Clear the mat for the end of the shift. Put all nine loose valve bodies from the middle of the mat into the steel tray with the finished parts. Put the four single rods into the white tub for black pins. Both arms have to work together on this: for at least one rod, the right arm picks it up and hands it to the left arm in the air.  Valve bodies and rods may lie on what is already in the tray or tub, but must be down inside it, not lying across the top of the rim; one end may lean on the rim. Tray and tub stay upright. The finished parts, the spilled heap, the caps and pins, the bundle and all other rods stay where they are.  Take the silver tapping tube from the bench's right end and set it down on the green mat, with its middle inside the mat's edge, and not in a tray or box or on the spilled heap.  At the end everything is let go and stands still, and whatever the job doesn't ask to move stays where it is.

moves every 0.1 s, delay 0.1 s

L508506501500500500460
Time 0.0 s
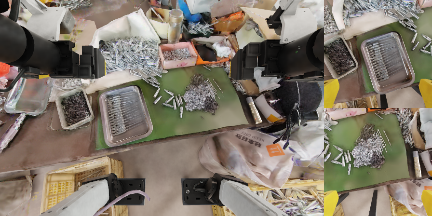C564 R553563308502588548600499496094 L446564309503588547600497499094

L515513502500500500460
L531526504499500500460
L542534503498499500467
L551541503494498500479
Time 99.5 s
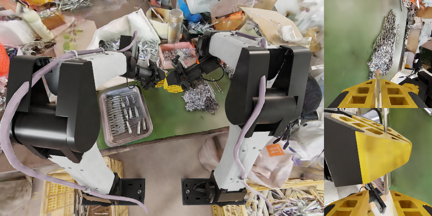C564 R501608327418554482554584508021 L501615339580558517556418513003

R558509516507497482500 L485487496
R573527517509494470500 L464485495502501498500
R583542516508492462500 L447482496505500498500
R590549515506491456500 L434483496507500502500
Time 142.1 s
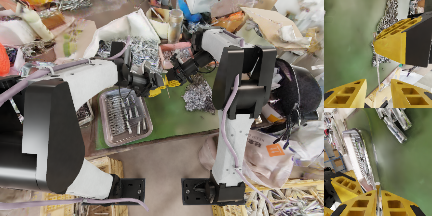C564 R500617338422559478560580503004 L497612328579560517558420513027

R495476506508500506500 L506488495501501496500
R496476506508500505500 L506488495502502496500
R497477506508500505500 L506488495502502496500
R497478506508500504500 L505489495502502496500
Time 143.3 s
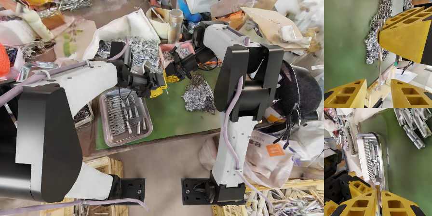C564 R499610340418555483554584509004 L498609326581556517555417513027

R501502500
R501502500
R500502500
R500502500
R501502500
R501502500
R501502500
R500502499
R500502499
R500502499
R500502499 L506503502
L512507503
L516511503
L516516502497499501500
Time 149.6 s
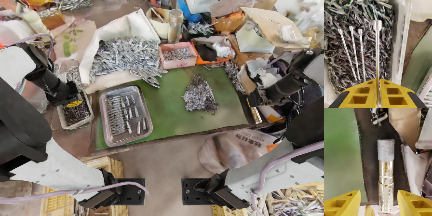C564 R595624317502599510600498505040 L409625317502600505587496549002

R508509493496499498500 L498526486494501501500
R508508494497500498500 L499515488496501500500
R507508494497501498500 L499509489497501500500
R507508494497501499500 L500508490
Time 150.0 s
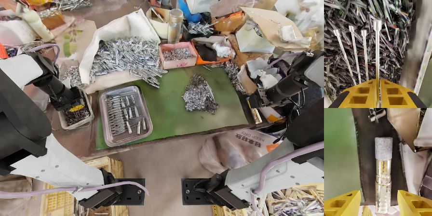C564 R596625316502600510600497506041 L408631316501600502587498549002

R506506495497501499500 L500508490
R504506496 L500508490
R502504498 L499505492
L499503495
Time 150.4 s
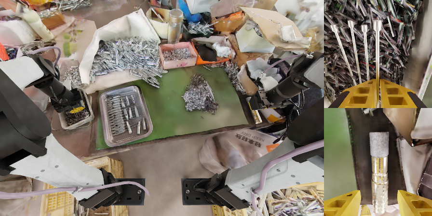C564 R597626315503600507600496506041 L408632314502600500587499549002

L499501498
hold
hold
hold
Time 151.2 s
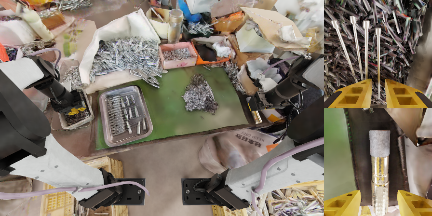C564 R597629315502600505600498506040 L408633314501600499587499549014

R499521495495501504500 L500464502
R499516497496500503500 L498445506503500502500
R499510498497500502500 L500431510510508505500
R499507499 L505423510517517507500
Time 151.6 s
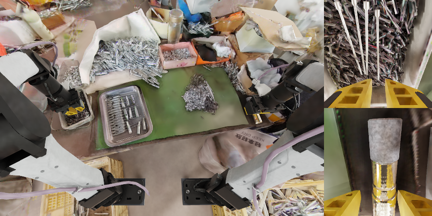C564 R597635313498600500600502505040 L409626311505600494587499548014

R499507499 L515424507521528507500
R499507499 L523429505523536506500
R499507499 L525444504521537505500
R499506499 L526459502517536503500
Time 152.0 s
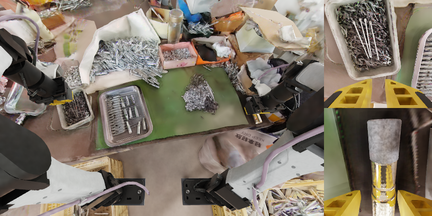C564 R597635313498600500600502505040 L411604311496599513596500527014

R499506499498500501495 L522479501510526500500
R499506499498500501495 L517490502505517499500
R499506499498500501492 L513495502503510498500
R499506499498500501492 L511494502503506498500
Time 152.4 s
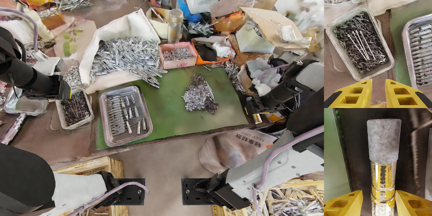C564 R597635313498600500600502505035 L414598311498598522600501505014

R499506499498500501492 L510494502503505498500
R499506499498500501492 L510493501503503498500
R499506499498500501492 L508494501502503499500
R499506499498500501492 L506495500
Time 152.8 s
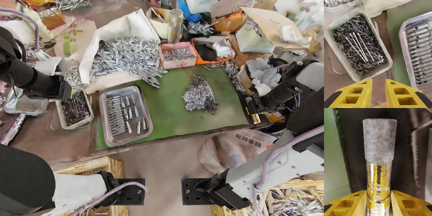C564 R597635313498600500600502505026 L415598311500597524600500501014

R499506499498500501495 L504497500
R499506499498500501506
R499506499
R499506499
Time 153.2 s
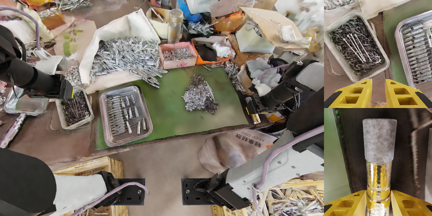C564 R597635313498600500600502505026 L417597312501597524600499499014

R499506499
R500501500499500500500
R501496501500500499500
R502490503502500498500
R503483504504500497500
R495477506504500497500
R486471508503500497500
R465471512503501498500
R446472519503501498500
R442482520503501499500
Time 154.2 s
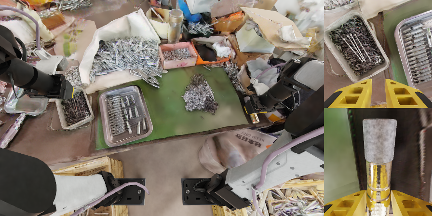C564 R592633314499600498600502506026 L417597311501597524600499499014

R448493517502503500500
R468502509502505500500
R482506508503505499500
R489502505503503500500
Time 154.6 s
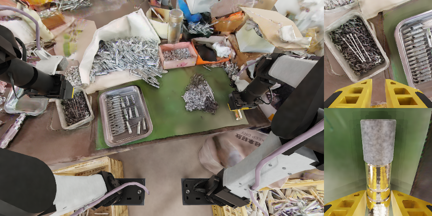C564 R578634317499600496600502507026 L417597311501597524600499499014

R489502505
R489501505
R490501505
R489501505
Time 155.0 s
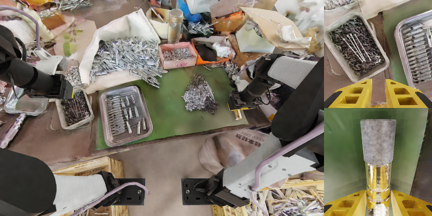C564 R578634317500600497600500505026 L417597311501597524600499499014

R490501505
R490501505
R490501505
R490501505502500502516
R490501505502500502516
R489490504502500502509
R492478504
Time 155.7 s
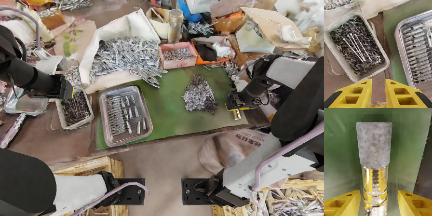C564 R577635318500600498600500505041 L417597311501597524600499499014

R492458504506501501500
R493438508512502499500
R485423516519503498500
R476418518523503497500
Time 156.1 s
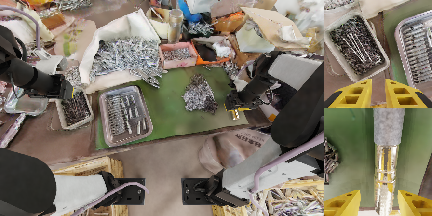C564 R573628315497600497600504504041 L417597311501597524600499499014

R462421515522503499500
R454423510520504500500
R452425509520505501500
R454425508521507501500
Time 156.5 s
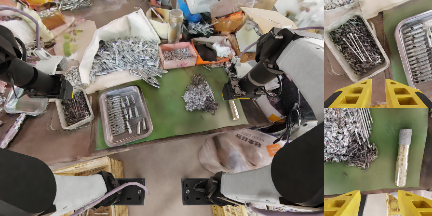C564 R560607317498599514600501504041 L417597311501597524600499499014

R465437506518507501500
R474448504515507501500
R487465503510506501500
R495475502507504500500
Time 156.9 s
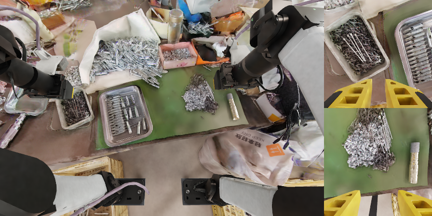C564 R548593319498596528600502501041 L417597311501597524600499499014

R500479501506503499500
R501479501506502499500
R501479501506501499500
R501479501506501499500
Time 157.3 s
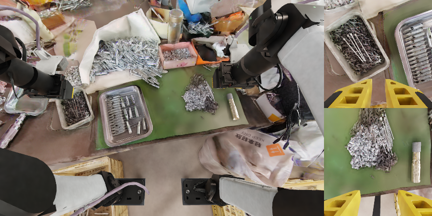C564 R548592319498596529600503499041 L417597311501597524600499499014

R501482501505500499500
R500489500503500499500
R500496500
hold
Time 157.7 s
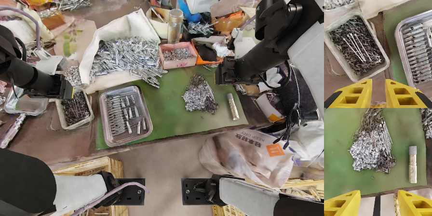C564 R548587319498594533600502499041 L417597311501597524600499499014

hold
hold
hold
hold
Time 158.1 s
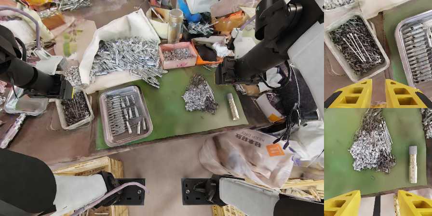C564 R548587319498594533600502499041 L417597311501597524600499499014

hold
hold
hold
hold
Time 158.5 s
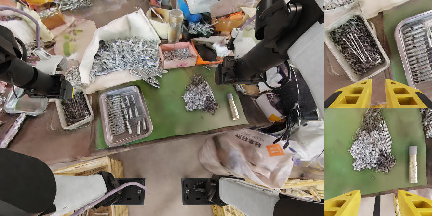C564 R548587319498594533600502499041 L417597311501597524600499499014

hold
hold
hold
hold
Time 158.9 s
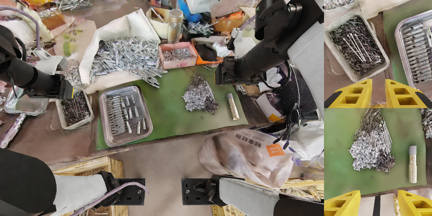C564 R548587319498594533600502499041 L417597311501597524600499499014

done
